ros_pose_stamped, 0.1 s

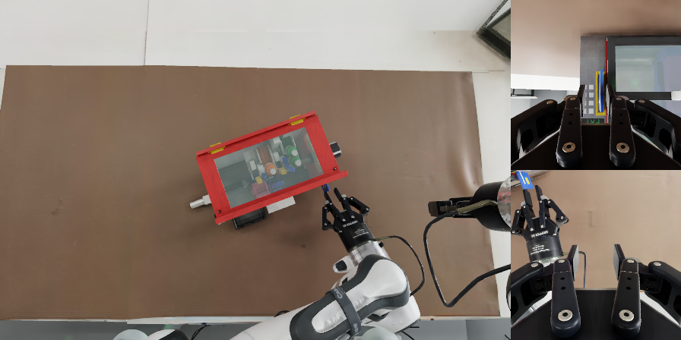R 456 -362 341, 0 0 -100, 6 -100 0, 40. L 496 -212 99, 83 29 -49, -33 95 0, 28. Camera 451 20 890, 14 -2 -99, 0 -100 2
right_pose: {position: {x: 0.4561, y: -0.3621, z: 0.3409}, orientation: {x: 1.000, y: 0.029, z: -0.002, w: 0.002}}
right_gripper: {position: 0.0405}
left_pose: {position: {x: 0.4962, y: -0.2119, z: 0.0991}, orientation: {x: -0.141, y: 0.850, z: 0.085, w: 0.500}}
left_gripper: {position: 0.0281}

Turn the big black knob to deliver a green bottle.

right_pose: {position: {x: 0.4559, y: -0.3619, z: 0.3409}, orientation: {x: 1.000, y: 0.030, z: -0.002, w: 0.001}}
right_gripper: {position: 0.0404}
left_pose: {position: {x: 0.4815, y: -0.2094, z: 0.1103}, orientation: {x: -0.147, y: 0.851, z: 0.092, w: 0.496}}
left_gripper: {position: 0.0279}
